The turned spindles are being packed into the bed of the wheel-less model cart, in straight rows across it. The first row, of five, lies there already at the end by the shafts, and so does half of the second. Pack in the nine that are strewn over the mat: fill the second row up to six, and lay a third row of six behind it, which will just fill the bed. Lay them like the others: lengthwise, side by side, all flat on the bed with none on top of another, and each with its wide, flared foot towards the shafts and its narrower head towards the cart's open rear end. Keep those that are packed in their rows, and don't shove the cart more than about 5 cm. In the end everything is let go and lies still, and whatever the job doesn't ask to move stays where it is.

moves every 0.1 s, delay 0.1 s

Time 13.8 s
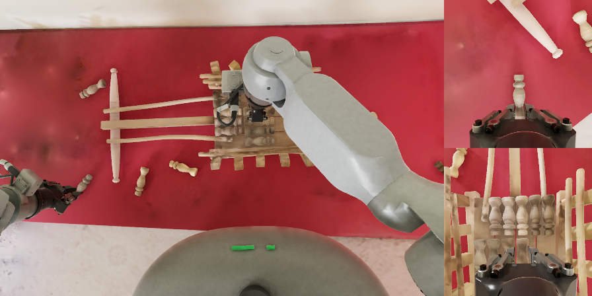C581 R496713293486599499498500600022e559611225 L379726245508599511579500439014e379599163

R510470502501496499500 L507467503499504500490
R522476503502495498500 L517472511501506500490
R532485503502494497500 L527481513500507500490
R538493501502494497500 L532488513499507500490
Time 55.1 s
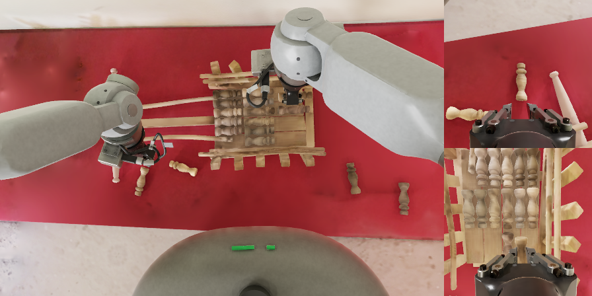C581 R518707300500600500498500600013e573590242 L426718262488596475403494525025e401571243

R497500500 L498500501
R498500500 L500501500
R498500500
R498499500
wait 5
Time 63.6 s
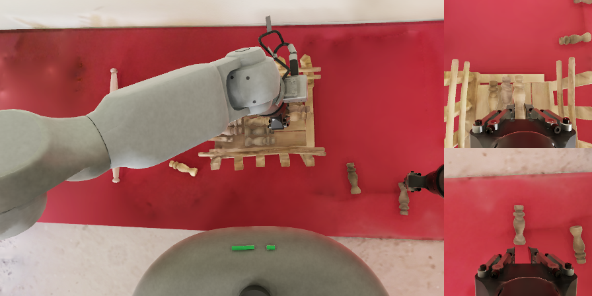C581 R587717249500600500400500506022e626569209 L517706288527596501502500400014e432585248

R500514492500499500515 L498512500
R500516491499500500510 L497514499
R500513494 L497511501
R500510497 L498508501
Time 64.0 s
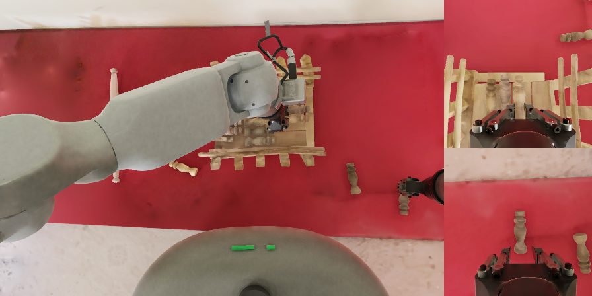C581 R587722246499600500400499505035e625571209 L517711288528596501502500400014e433587247

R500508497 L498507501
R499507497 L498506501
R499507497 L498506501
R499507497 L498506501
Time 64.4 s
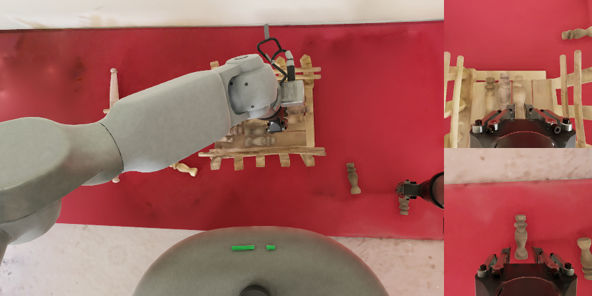C581 R588725245499600500400499505036e624573210 L517713288528596501502500400014e435588246

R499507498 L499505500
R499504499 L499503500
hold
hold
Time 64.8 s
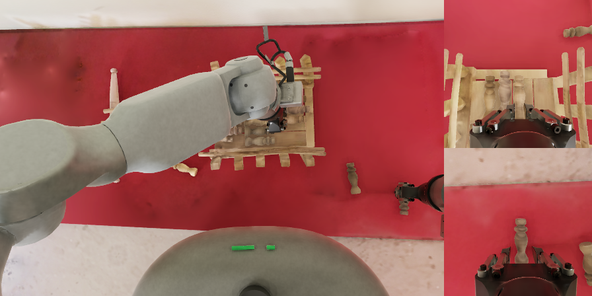C581 R587727243499600500400499505036e623574210 L516715288527596501502500400014e435589246

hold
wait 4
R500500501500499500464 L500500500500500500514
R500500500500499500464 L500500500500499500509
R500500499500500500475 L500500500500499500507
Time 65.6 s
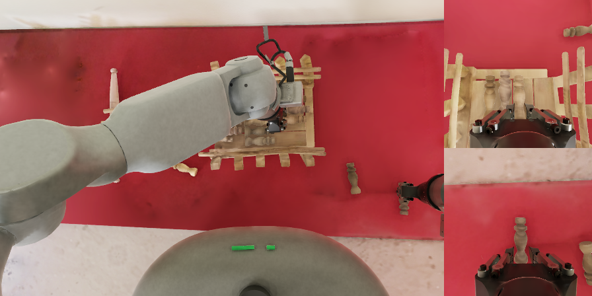C581 R587727244499600500400499505019e623574210 L516715288527596501502500400019e435589246

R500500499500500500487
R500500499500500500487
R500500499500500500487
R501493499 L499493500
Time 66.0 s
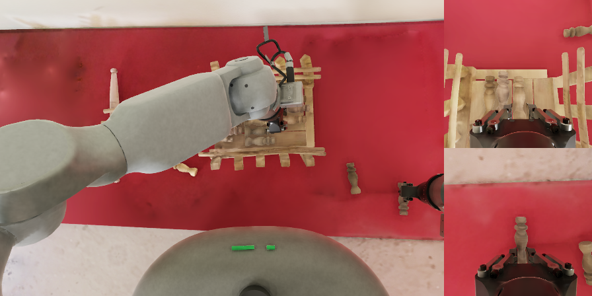C581 R587727244499600500400499505014e623574210 L516715288527596501502500400023e435589246

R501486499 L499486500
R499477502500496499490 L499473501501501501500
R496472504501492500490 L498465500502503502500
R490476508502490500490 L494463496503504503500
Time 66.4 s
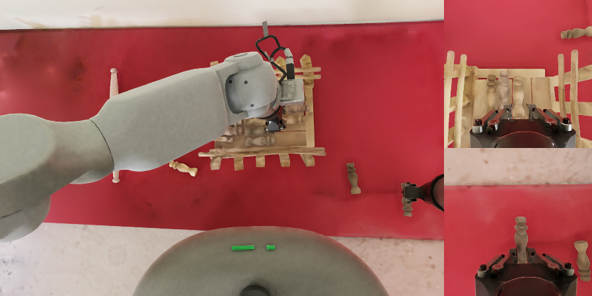C581 R587720244500600500400500501014e625571209 L515708288526597501502501400023e431585247

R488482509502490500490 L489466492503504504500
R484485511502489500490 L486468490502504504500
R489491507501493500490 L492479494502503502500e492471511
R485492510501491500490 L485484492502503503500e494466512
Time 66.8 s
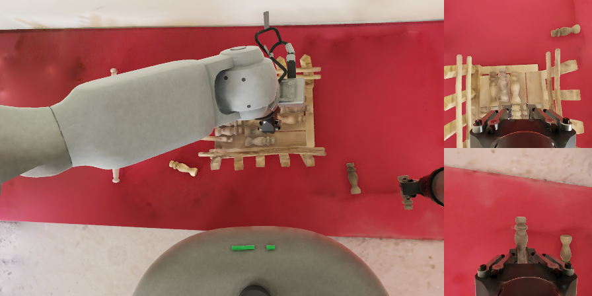C581 R582713248500600503401500487014e626567210 L511695286521598504498504400023e423575251

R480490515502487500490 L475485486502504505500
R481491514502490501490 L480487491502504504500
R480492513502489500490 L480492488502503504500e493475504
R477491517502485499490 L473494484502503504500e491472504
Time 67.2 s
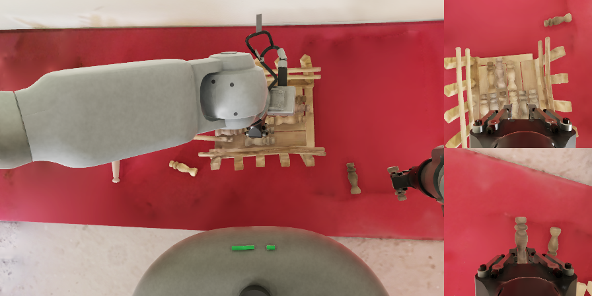C581 R576710254500600506404501472014e624566213 L503689283516598506494507400023e420563254

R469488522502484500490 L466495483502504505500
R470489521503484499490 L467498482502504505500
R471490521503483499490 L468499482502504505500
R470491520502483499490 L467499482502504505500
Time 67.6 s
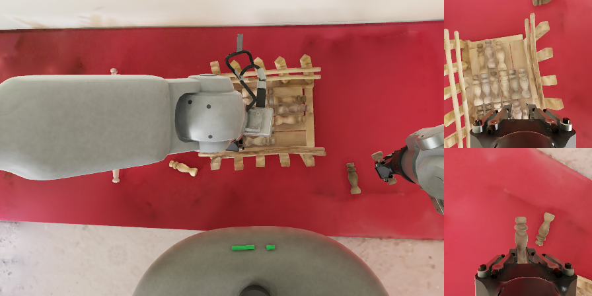C581 R567706262500600510413505452014e620566220 L490688277510599509488510401023e415554254

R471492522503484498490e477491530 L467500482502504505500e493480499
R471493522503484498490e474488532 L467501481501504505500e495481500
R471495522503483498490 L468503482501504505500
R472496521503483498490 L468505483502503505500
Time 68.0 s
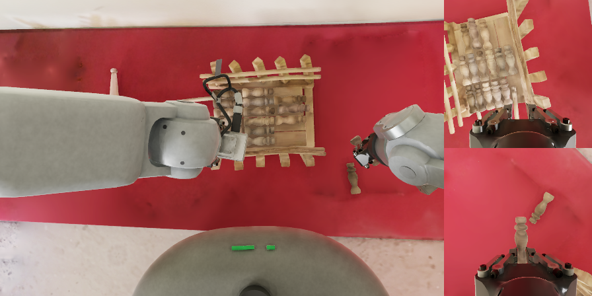C581 R555702271499599513426509433014e612563231 L477688271504599512482512402023e412547254

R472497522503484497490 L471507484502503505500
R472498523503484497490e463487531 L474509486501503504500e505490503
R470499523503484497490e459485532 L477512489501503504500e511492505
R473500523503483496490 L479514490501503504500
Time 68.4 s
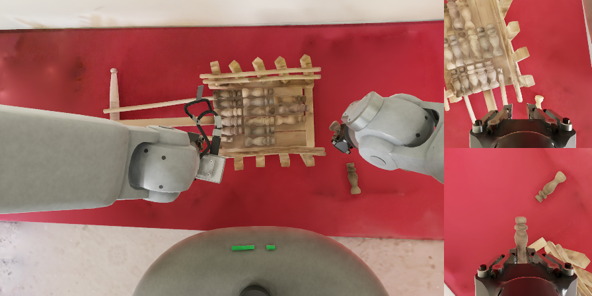C581 R544701280499598517444514419014e601560241 L465691265498599514478514403023e411545254

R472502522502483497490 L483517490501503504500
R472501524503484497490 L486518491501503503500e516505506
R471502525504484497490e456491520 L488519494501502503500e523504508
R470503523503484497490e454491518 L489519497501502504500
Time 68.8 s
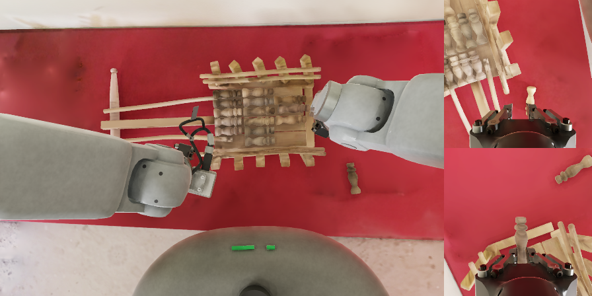C581 R533702289499598521465519408014e587558250 L459698262494599516474514405023e416547255

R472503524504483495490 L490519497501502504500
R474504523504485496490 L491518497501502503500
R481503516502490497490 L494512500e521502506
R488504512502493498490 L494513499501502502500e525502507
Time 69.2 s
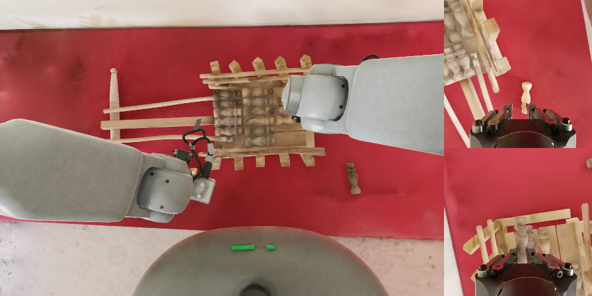C581 R523703298499597524486524404014e572556255 L455705260490598517471514405023e421551257

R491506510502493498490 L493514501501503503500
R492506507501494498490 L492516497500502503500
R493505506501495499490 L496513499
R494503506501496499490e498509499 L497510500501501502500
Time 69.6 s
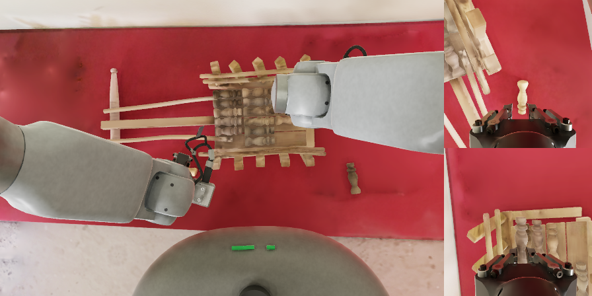C581 R520705301499597526495526404014e566558256 L453711259488598518468513406023e428554258

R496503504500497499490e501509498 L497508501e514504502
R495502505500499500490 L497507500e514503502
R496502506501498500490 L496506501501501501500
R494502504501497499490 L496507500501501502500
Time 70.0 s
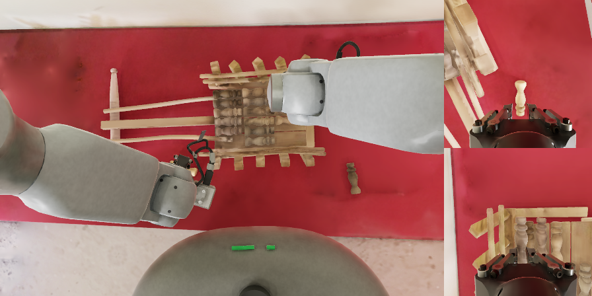C581 R518706303499596527499527404014e565560256 L452714259486597519467514406023e431556258

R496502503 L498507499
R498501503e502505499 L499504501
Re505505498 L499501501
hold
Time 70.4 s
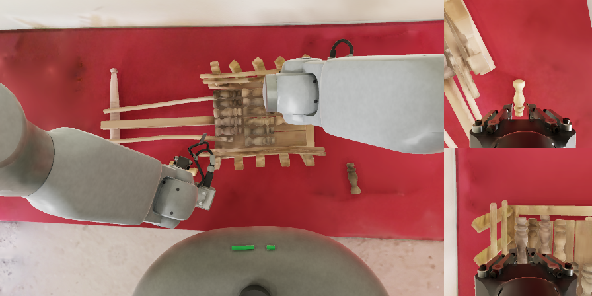C581 R517707304500596527502527404014e564562256 L451716259485597520467514407023e432558258

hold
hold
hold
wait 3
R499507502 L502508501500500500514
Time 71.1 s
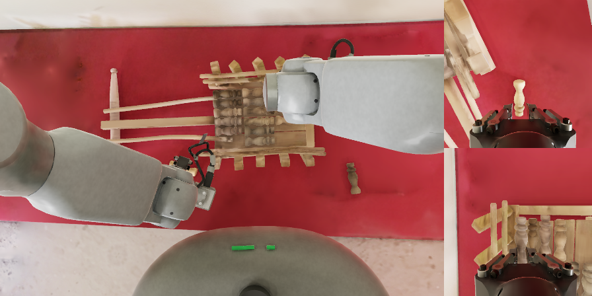C581 R517707304500596527502527404014e565562255 L451716259485597520466514407023e433559258

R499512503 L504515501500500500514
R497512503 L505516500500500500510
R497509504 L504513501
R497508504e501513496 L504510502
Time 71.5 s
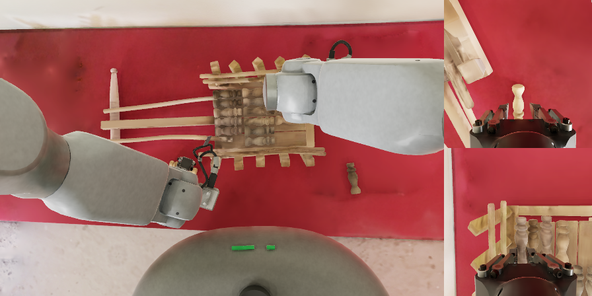C581 R517711305500596527501527404014e563566255 L452721258484597520466514407036e435563257

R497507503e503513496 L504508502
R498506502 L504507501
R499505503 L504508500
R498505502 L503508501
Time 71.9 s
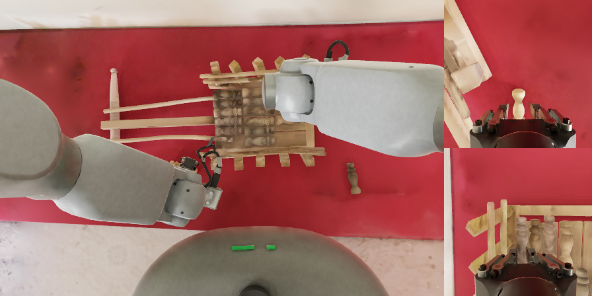C581 R517714306500596527502527404014e563570254 L453724259484597520466514407036e436566256

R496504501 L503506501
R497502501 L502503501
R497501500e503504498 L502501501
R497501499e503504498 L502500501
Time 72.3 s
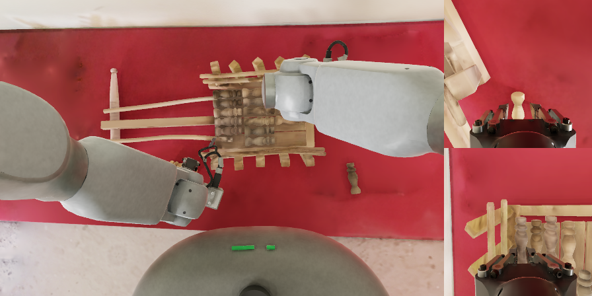C581 R517715307500596527502527404014e562571253 L453726259484597520466514407036e437568256

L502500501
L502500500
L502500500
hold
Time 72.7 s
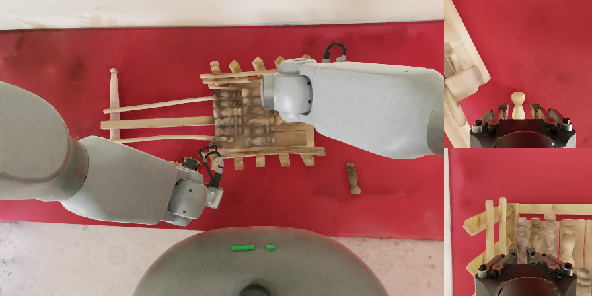C581 R516715307500596527502527404014e563572253 L453726259485597520466514407036e437568256

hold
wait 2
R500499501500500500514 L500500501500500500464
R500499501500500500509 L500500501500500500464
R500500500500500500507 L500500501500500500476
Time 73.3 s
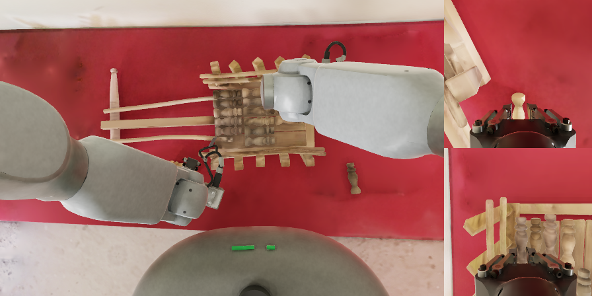C581 R516715307500596527502527404018e563572253 L454726259485597520466514407019e437568256

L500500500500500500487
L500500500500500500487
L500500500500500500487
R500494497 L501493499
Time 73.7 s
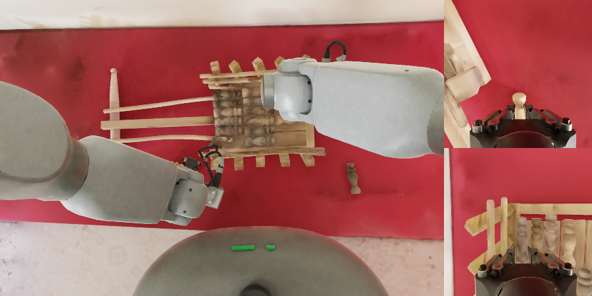C581 R516715307500596527502527404022e563572253 L454726259485597520466514407014e436567256

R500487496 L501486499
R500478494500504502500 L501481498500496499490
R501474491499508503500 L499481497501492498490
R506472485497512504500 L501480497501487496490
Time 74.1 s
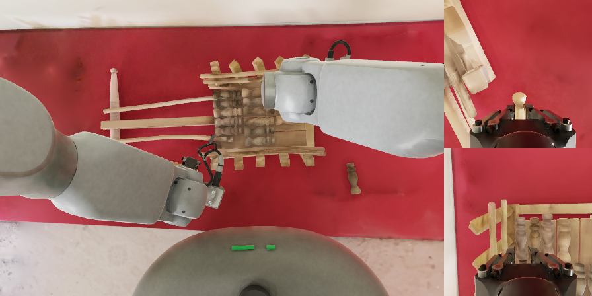C581 R517709305500596527498527404022e568568253 L455721259485597520470515406014e434563257

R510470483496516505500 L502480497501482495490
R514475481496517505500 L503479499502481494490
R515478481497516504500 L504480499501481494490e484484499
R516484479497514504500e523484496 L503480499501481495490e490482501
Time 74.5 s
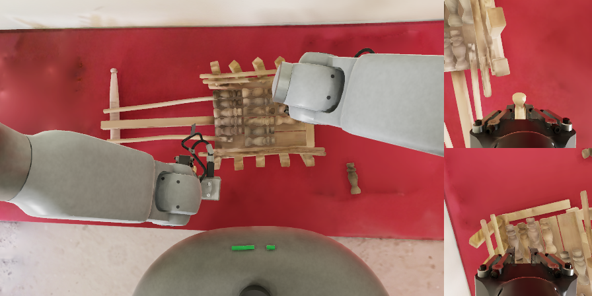C581 R521699298500597522475522406022e580563251 L455713258488598518496518402014e423559256

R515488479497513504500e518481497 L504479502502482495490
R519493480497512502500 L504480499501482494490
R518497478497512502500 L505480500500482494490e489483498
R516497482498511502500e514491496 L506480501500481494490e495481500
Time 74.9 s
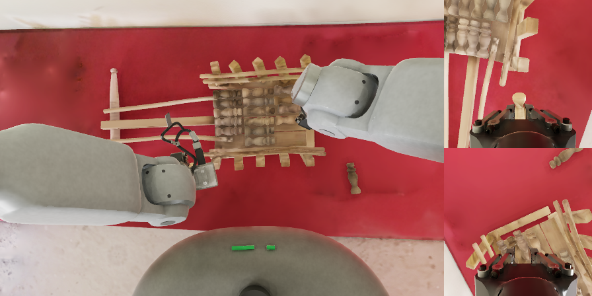C581 R528695290500598518456516412022e588558249 L457705258491598517524518405014e417553255

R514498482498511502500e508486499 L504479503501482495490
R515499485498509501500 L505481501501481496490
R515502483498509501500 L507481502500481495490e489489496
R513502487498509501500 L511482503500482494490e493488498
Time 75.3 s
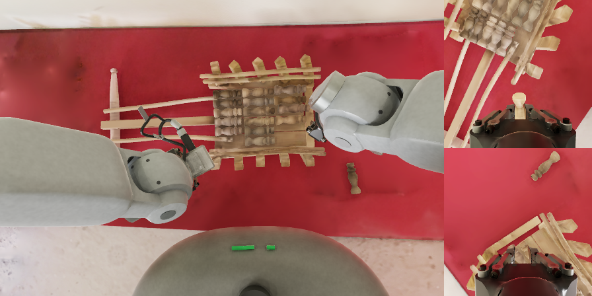C581 R533694283500599515443513419022e593555247 L460697259493599515551516415014e413548254

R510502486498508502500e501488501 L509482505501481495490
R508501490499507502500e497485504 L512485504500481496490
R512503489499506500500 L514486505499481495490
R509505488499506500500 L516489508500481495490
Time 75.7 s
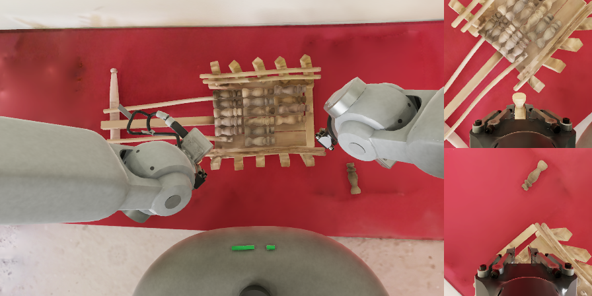C581 R537695278499599513433509426022e595552246 L464690261496599513573512433014e410545253

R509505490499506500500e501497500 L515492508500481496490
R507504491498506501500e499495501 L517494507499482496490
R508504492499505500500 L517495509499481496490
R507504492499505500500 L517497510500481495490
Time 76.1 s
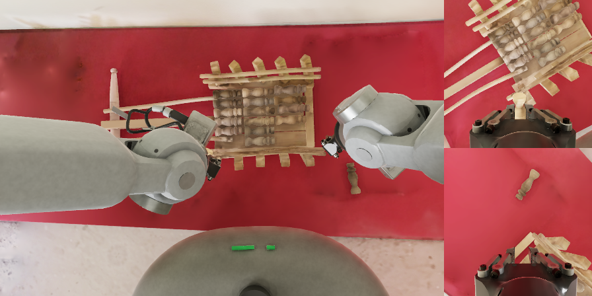C581 R541696274500599511427507432022e596552246 L472687264499599511589506455014e408547252

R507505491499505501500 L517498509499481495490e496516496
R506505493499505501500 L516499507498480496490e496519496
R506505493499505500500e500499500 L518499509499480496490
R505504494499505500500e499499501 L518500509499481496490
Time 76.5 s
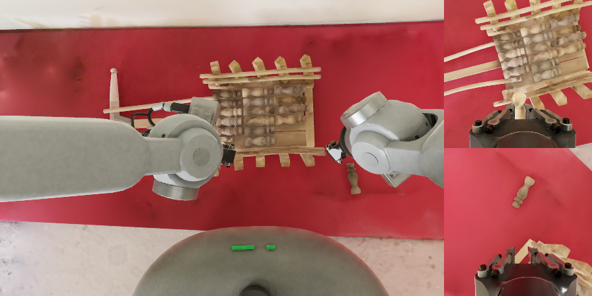C581 R543698271499600510422506438022e598553244 L479686267503599510598499482014e407553251

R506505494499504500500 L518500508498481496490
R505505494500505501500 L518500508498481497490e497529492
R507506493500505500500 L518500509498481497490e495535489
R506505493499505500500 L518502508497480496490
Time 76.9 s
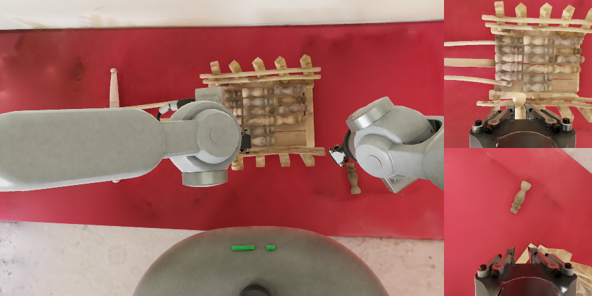C581 R545700269500600509418505443022e599554244 L487685270505599509599494509014e408561250

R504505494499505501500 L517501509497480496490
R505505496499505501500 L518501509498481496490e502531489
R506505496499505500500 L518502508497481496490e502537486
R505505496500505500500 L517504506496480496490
